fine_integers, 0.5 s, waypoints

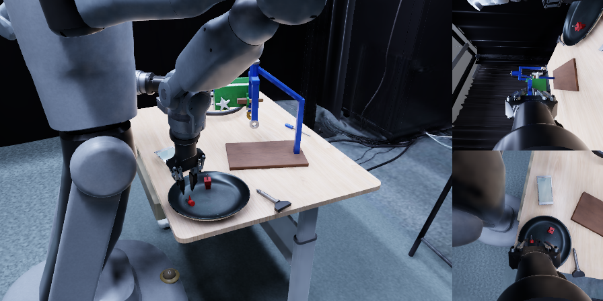R 189 -114 54, 4 20 -98, 98 19 8, 24. L 349 161 214, 85 -53 1, -1 -3 -100, 22. Camera -24 -905 628, 33 81 -49, 93 -38 -1
18879,-11440,5422,-19179,-23496,-2741,2426,34859,16061,21363,-9115,15916,-16388,2204

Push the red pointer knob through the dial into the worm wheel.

19021,-10698,2299,-19063,-23559,-2637,2500,34856,16048,21369,-9107,15903,-16398,2304
